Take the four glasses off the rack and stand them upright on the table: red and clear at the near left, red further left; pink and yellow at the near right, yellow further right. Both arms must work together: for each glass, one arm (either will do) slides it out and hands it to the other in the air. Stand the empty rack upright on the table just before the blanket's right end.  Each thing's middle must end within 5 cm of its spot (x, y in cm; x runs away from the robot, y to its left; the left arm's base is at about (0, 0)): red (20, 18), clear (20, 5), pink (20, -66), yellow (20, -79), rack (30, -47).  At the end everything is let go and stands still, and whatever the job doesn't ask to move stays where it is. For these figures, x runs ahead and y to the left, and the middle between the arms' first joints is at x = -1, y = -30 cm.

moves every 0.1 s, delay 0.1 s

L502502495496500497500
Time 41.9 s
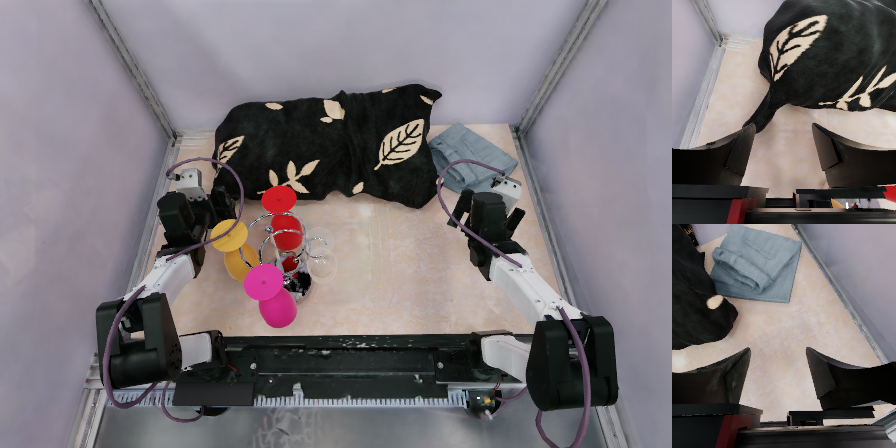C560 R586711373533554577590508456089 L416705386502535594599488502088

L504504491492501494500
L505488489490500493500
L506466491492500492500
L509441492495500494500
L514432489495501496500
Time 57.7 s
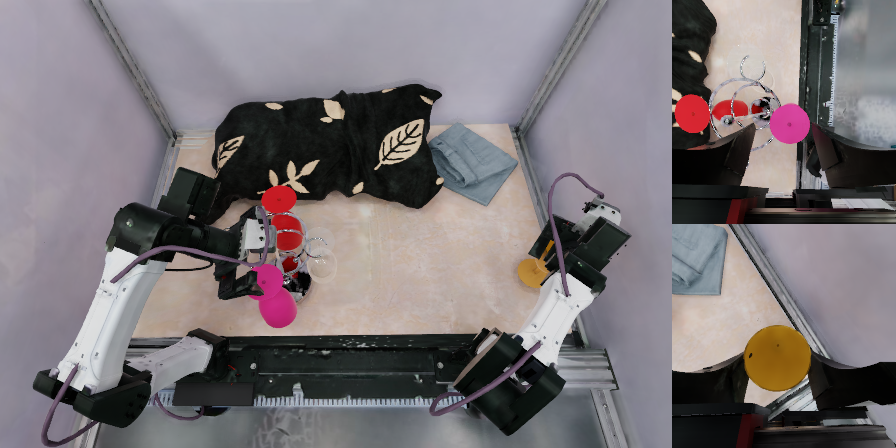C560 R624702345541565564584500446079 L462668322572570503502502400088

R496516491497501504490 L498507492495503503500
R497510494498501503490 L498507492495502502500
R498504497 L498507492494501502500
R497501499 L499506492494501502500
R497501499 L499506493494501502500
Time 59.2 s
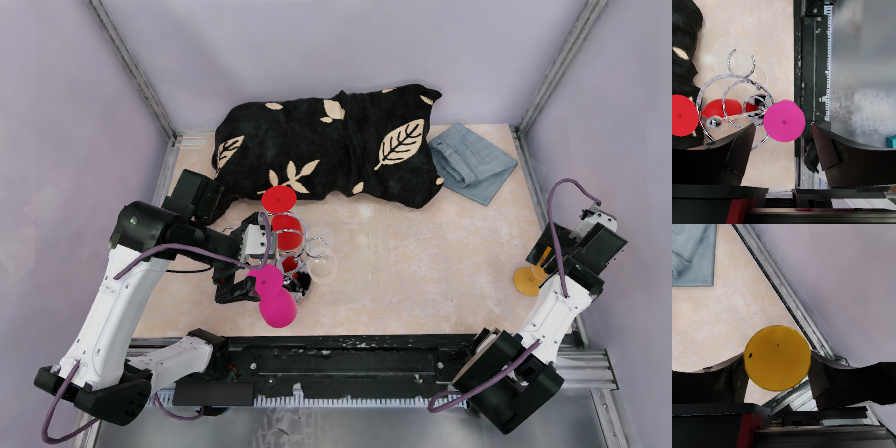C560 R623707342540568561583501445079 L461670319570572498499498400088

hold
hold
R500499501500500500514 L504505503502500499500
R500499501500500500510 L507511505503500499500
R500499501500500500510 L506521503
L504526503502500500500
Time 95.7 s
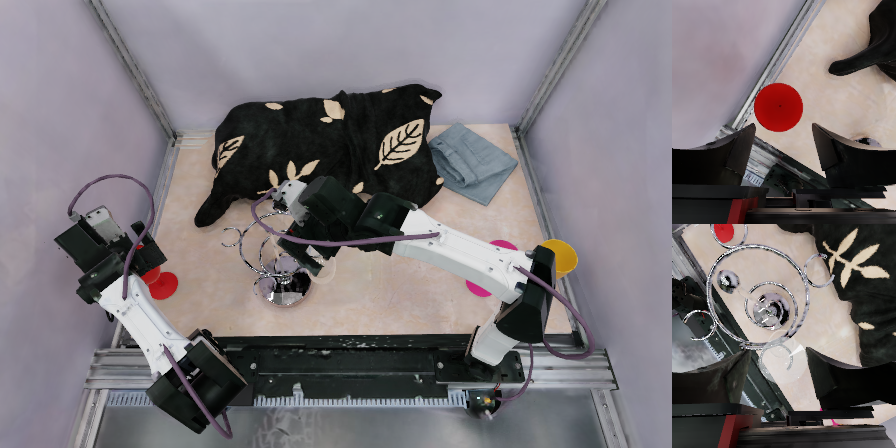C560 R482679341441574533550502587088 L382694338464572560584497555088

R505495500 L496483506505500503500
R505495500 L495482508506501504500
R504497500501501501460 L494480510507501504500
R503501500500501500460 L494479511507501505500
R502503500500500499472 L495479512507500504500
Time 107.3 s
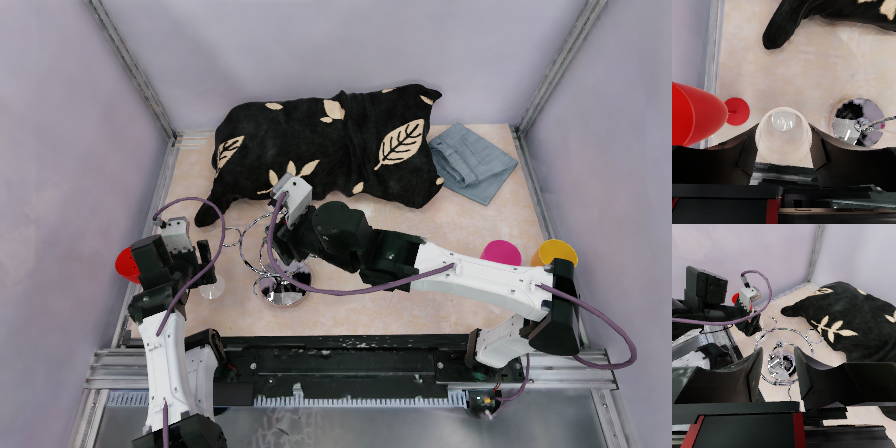C560 R466656339418524552554503584049 L411710342492567574599498512068

L501503499
L501503499
L501502499
L501502499
L502502499
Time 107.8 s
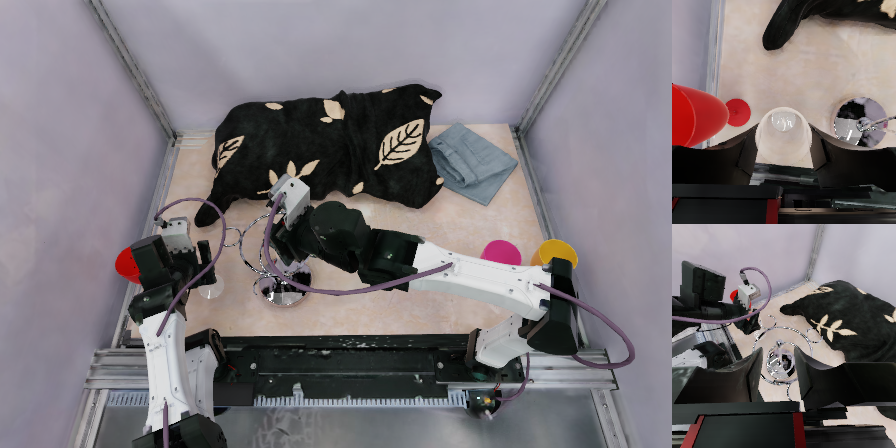C560 R466656339419525552554501584049 L411710343492567574599500511068

L502502499
L501502499
L501502499
L501502499
R495504504501500503500 L501502499499500499521
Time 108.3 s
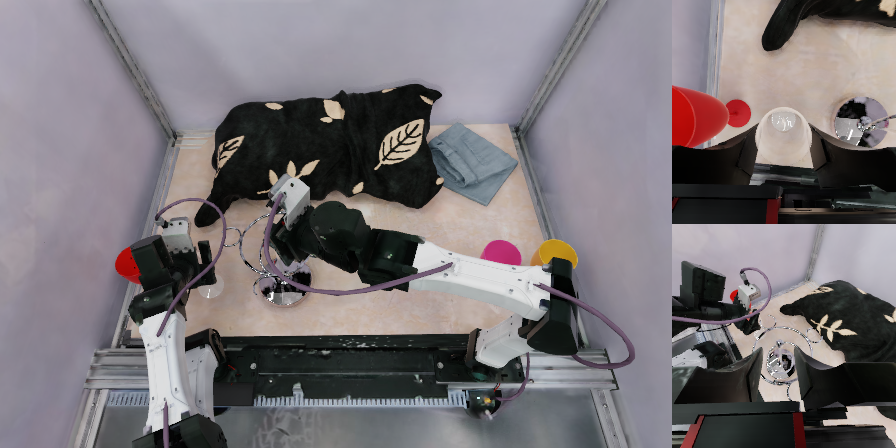C560 R466656339419525552554501584049 L411710343493567574600500510068

R489508507501500505500 L501502499499499499521
R485524510501500504500 L501502499499499499520
R481544511500500500500
R484553510499500497500 L503496493497500498500
R487548510499500497500 L506492487494500497500
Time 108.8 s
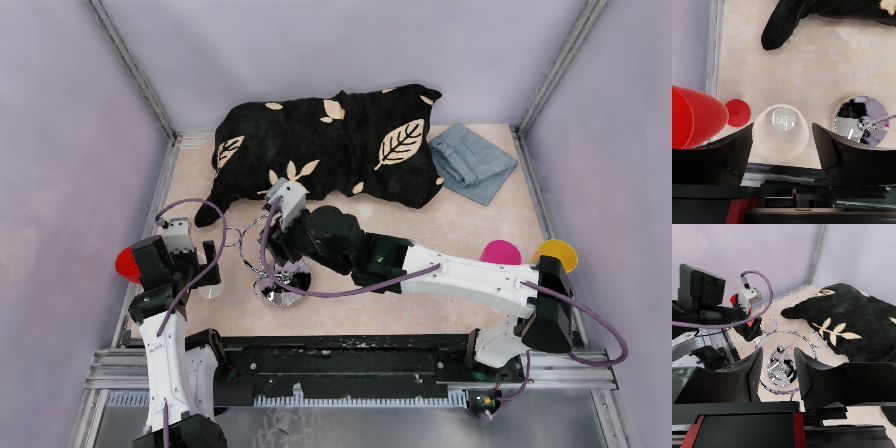C560 R461664341418524553554502584049 L411710342493567574600500510088

R494529508 L506475485495500497500
R497513507 L504456486498500499500
R499506505 L501447490501500500500
R500507504 L500450490501500500500
R501509504 L501464491
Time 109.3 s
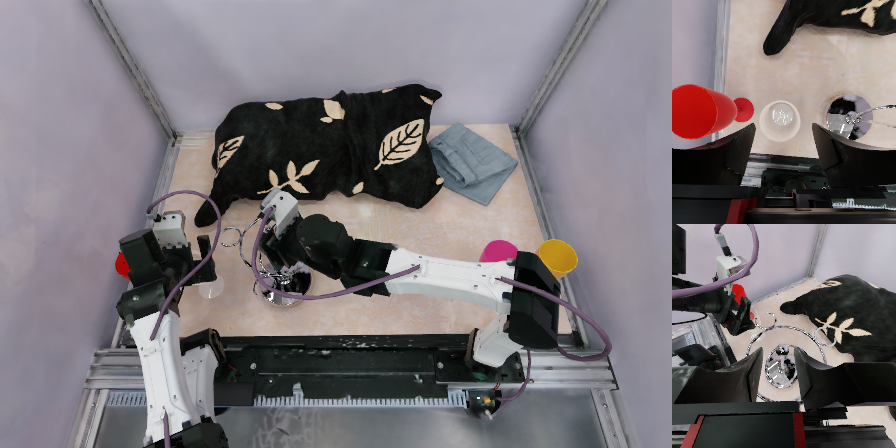C560 R459669342419524553555502583049 L412696340493566575600500509088

R501511503 L502474493498500499500
R502512503 L503486494
R502511503 L502492494
R501507501499499499460 L502494495
R499502500500499500460 L501493496
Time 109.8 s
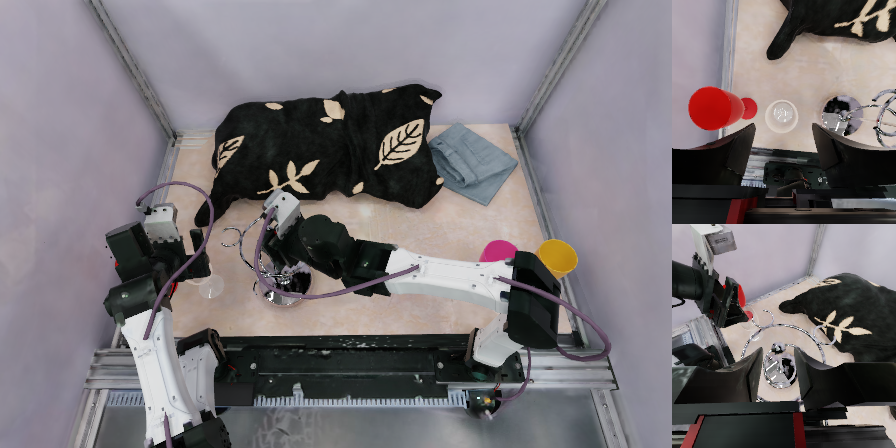C560 R460672343419525553555501583038 L412691339493567574600499510088

R499500499500499500462 L501492497
R499500500500499500488 L501492497
R499501499499500500494 L500493498
R499501499499500500494 L500497498
R499501499499500500494
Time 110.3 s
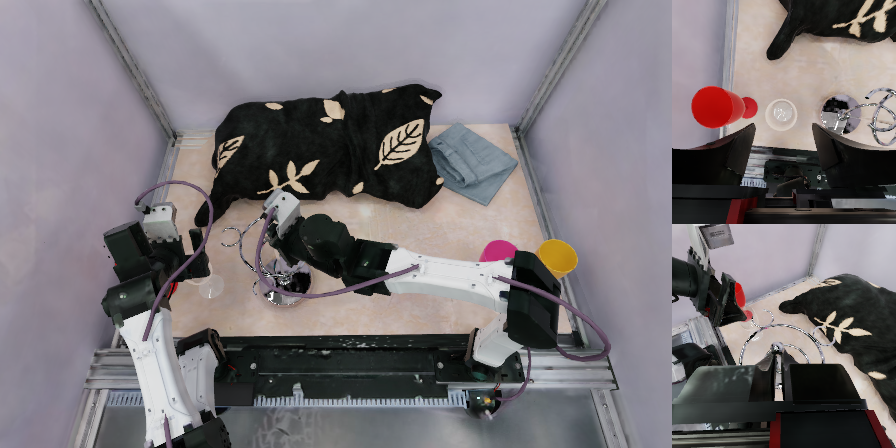C560 R460671343419524553555501584006 L412689338493567574600500509088

R501500498499500498494
R502500498498500497494
R503489498498500497494
R503478499498500497494
R509468501499501498494
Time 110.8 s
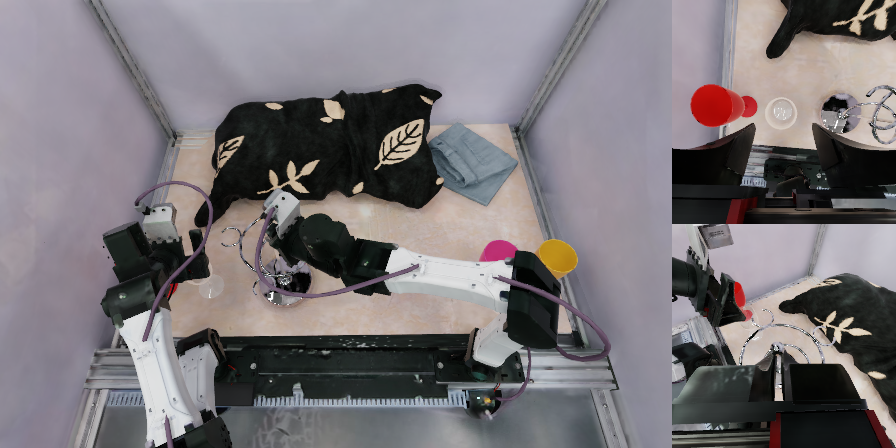C560 R460671343419527552554500584005 L412690338494568573600499509088

R515458504500502501494
R531458509501504503494
R545457514502506505494
R564458519502508506494
R576461522504509507494
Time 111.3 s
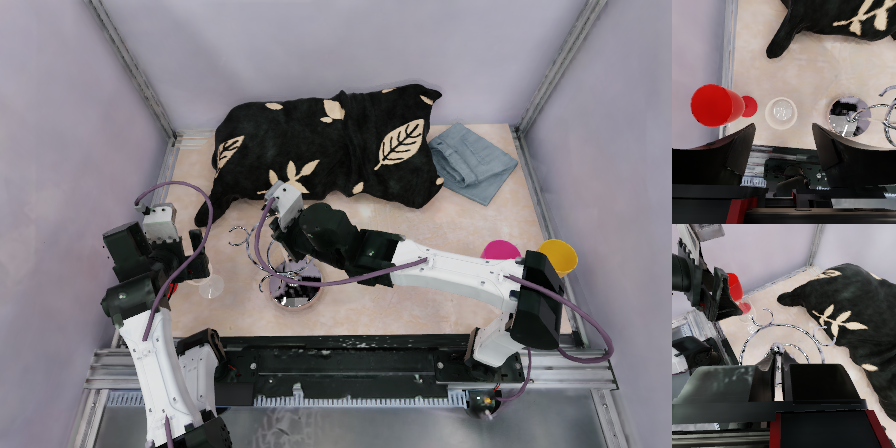C560 R468670345422534552556501583006 L412690338494568573600499509088

R580463522505509507494
R578464521506508508494
R573465520506507508494
R571465519507506509494
R569464518508505509494
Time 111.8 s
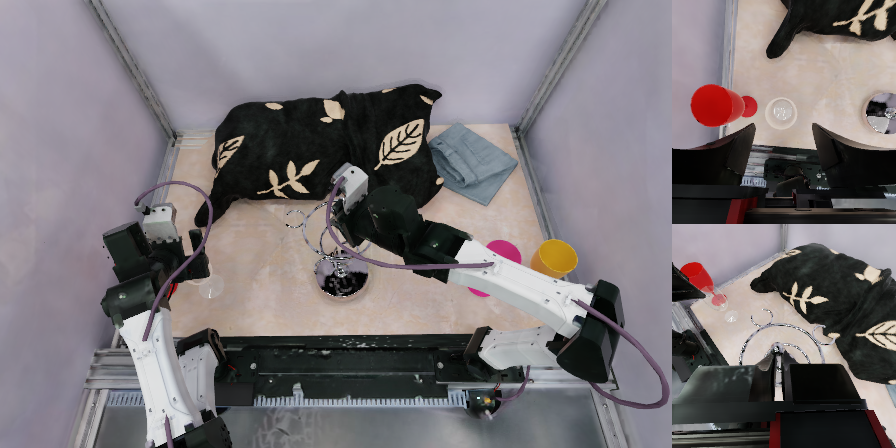C560 R499670354430536562567503574006 L412690338494568573600499509088

R568466517509504509494
R566466518510505508494
R564466518511505508494
R556466517513504508494
R551469516514504507494
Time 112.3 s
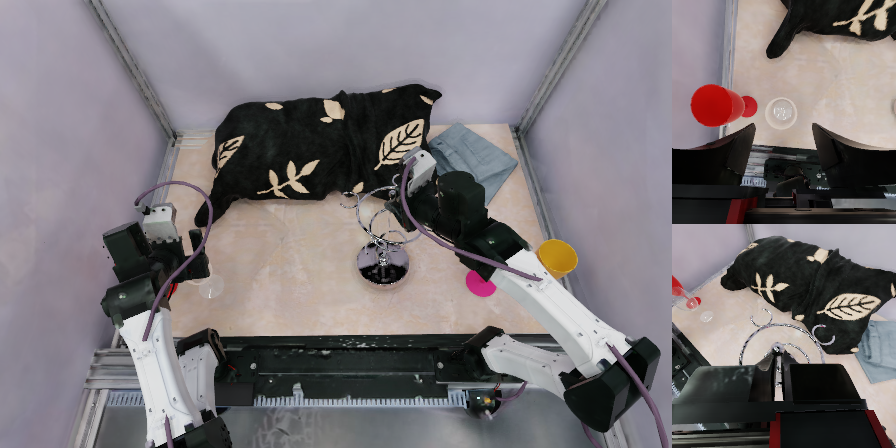C560 R528670363439535571577506563006 L412690338494568573600499509088

R537474511514502506494
R526480508514501505494
R512488504513499504494
R506496503511499503494
R503501502509499501494
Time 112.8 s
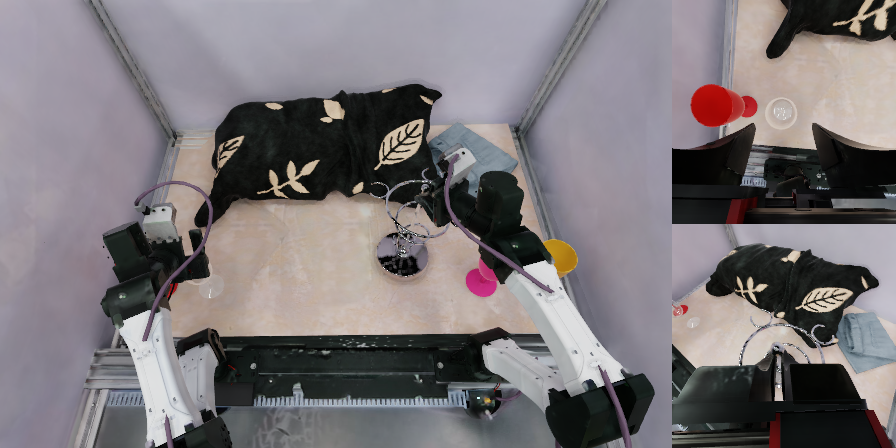C560 R540671366441528576580506560006 L412690338494568573600499509088

R503506502506500500494
R503506502504501499494
R503508501
R504507501
R504507501
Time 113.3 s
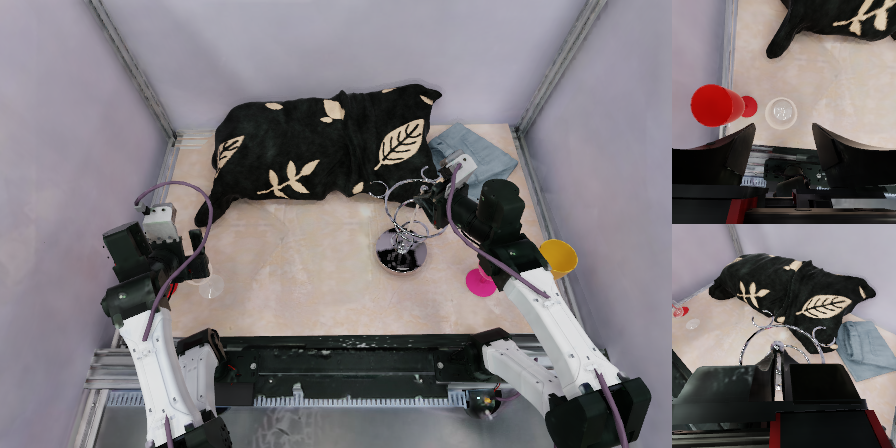C560 R539671366439523576578503562006 L412690338493568573600499509088

R505507500
R505507500
R505507500
R504507500
R504507501
R504506501
R504506501
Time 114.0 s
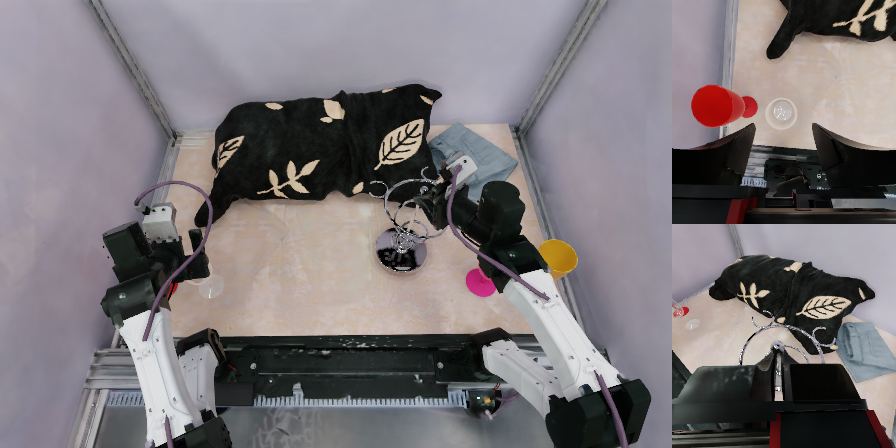C560 R539671366439522576578503562006 L412690338493567574600499509088

R504506501
R504506501
R504506501
R504506501
R503506501
R503505501
R503505501
R503505501
R502505500
R502505500
R502504500
R502505500
R502504500
R501503500
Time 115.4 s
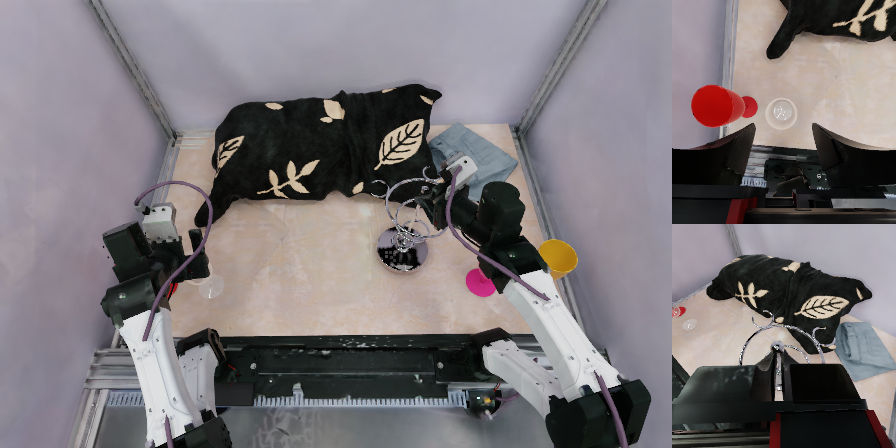C560 R540671366440522577579502561006 L412690338493567574600499509088

R501503499
R500503499
R500502498
R500502499
R500502499
R500502499
R500502499
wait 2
R500501499499499501539
R500501499499499501539
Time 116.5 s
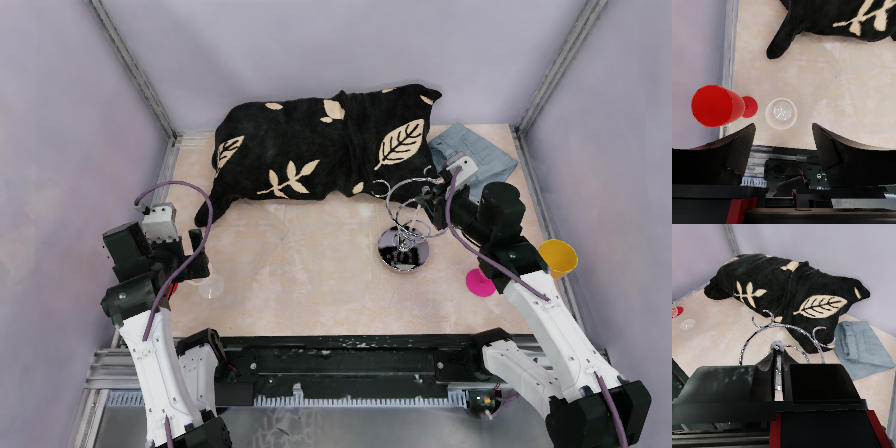C560 R540672366441524577580502560010 L412690338493567574600499509088

R499498500500499501533
R491485499505496504500
R490486499504496504500
R490486499504496504500
R491486499504496504500
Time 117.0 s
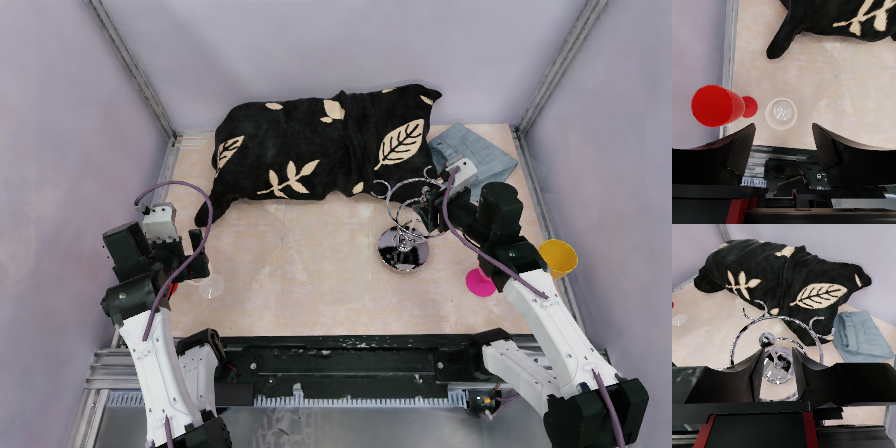C560 R543676367444529578582502558043 L412690338493567574600499509088

R496490490501495503515
R500492481499494502515
R510485472500495501514
R520477467500498501500
R523465472502500501500
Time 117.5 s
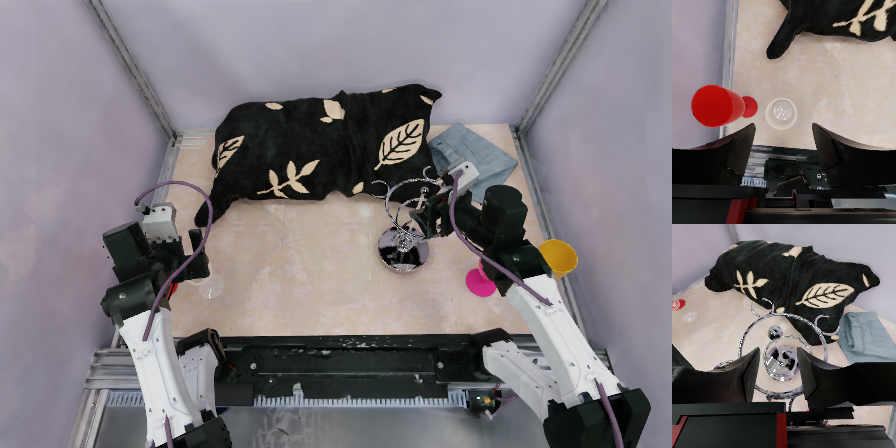C560 R544674361441528575579505561061 L412690338493567574600499509088

R519454478504500500500
R511454486506498500500
R506460490506498499500
R504476493504498499500
R502485495504498499500
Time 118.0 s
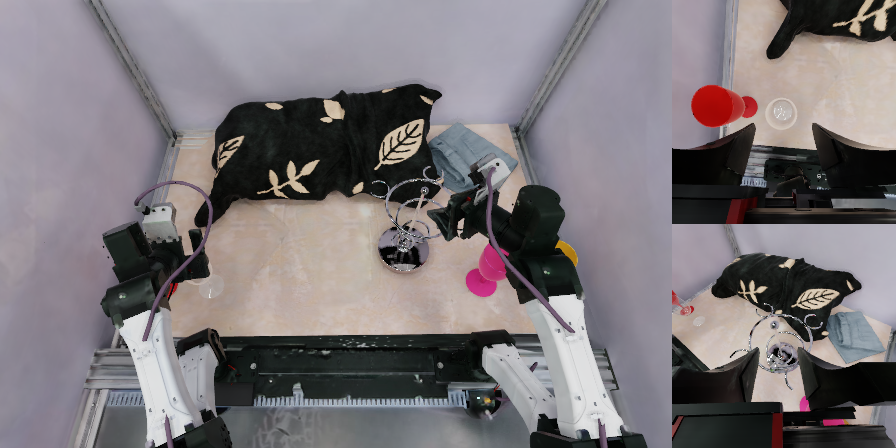C560 R549662356442526577581506559061 L412690338493567574600499509088

R501487496505498499500
R501486497506498499500
R501487499506498499500
R501487499506499499500
R501487499505499499500
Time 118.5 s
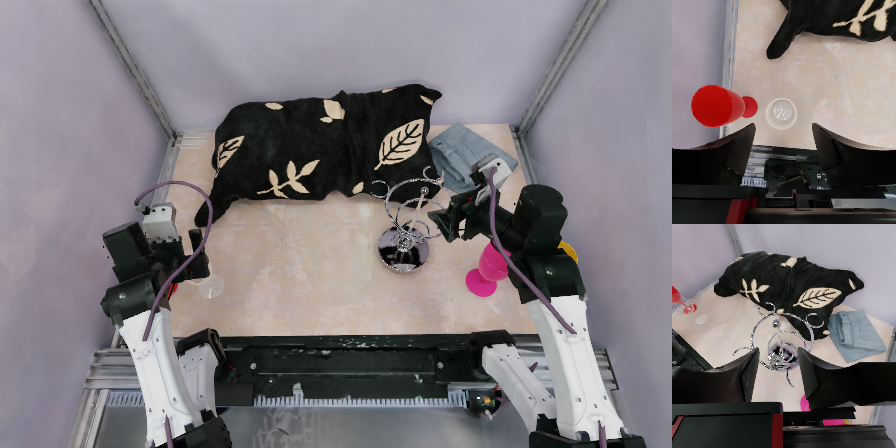C560 R549662355441527576580506560061 L412690338493567574600499509088

R501488500504499499500
R500490500504499500500
R500496500
hold
hold
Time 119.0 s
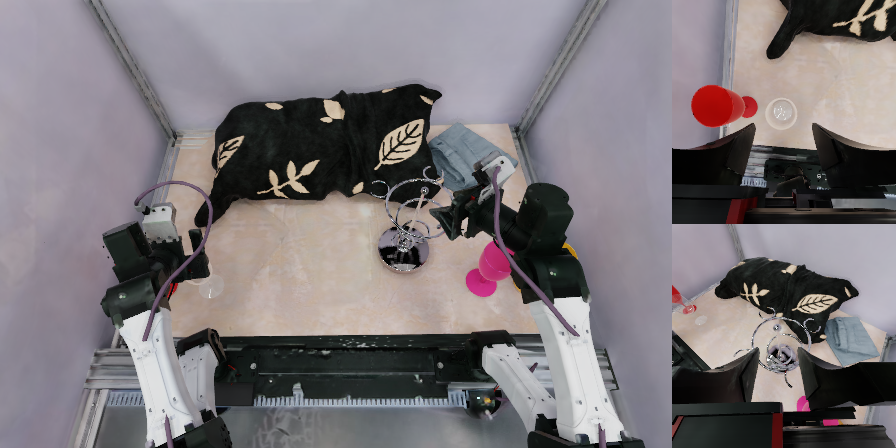C560 R549659355440524577579503561061 L412690338493567574600499509088

R500502501
R500502501
R500502501
R500502501
R500503501
R500503501
R500504500
R500503500
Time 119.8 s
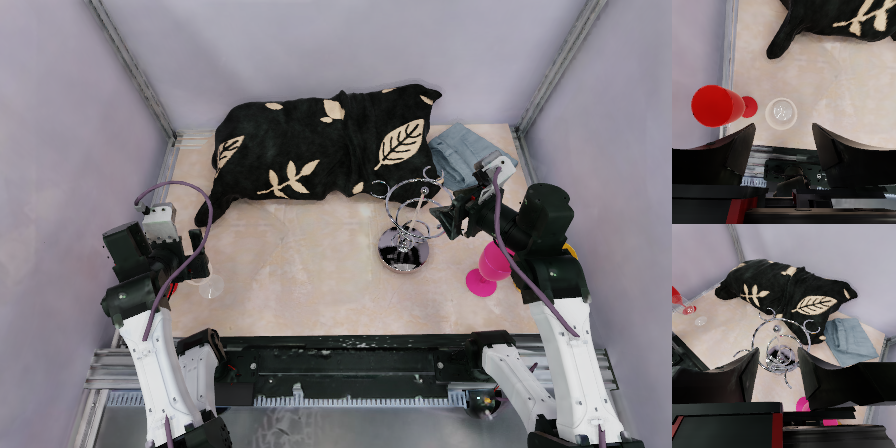C560 R549658355440523577579502561061 L412690338493567574600499509088

R501503500
hold
hold
hold
hold
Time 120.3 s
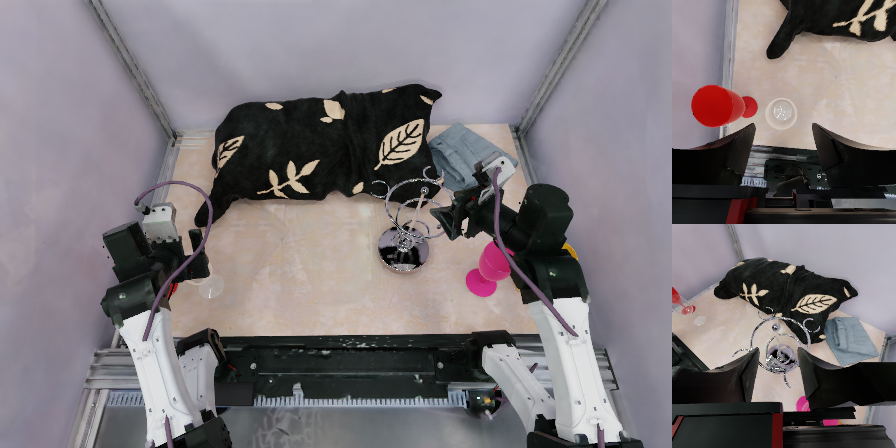C560 R549659355441524577580503561061 L412690338493567574600499509088

hold
hold
hold
hold
hold
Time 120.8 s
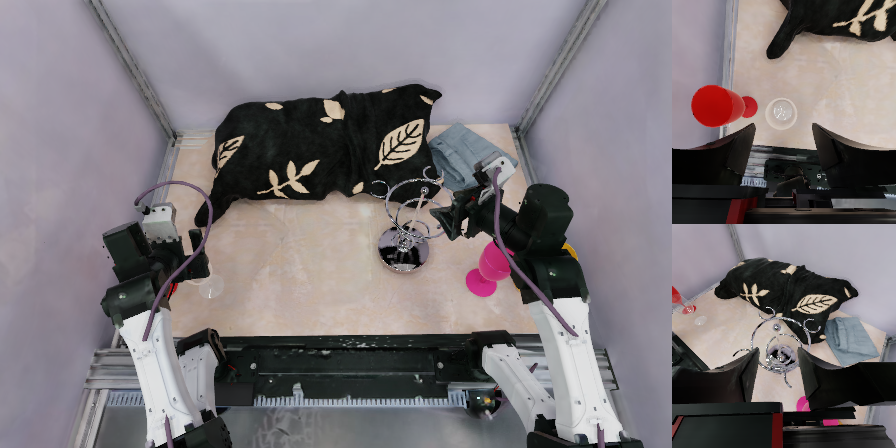C560 R549659355440523577579503561061 L412690338493567574600499509088

hold
hold
hold
hold
hold
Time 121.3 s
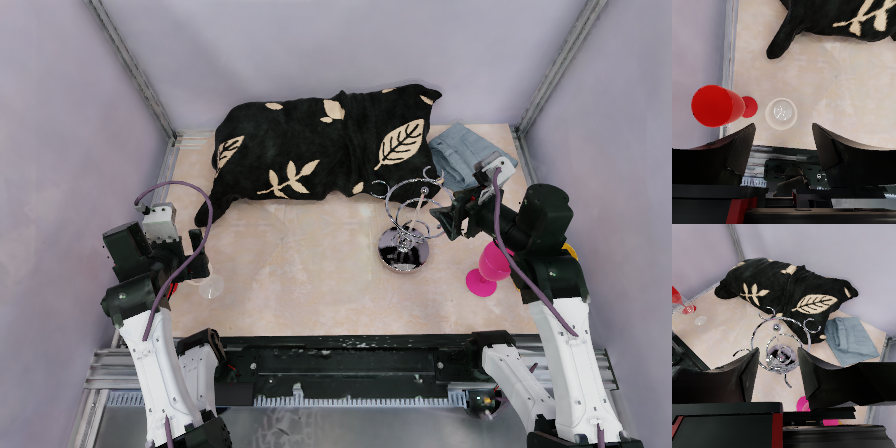C560 R549659355440523577579503561061 L412690338493567574600499509088

done
